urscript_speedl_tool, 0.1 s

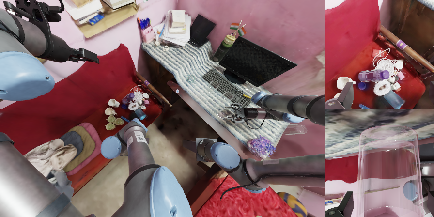R 460 677 177, -96 28 10, -10 -1 -99, 87. L -335 312 322, 0 86 50, 100 3 -5, 87. Camera 754, -2 95 30, 100 2 0

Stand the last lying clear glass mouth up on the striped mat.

speedl(in_tool([-0.026, 0.001, -0.063, 0.00, 0.00, 0.00]), a=5) # right
rq_move(0) # right
speedl(in_tool([0.000, 0.000, 0.000, 0.00, 0.00, 0.00]), a=5) # left
rq_move(0) # left
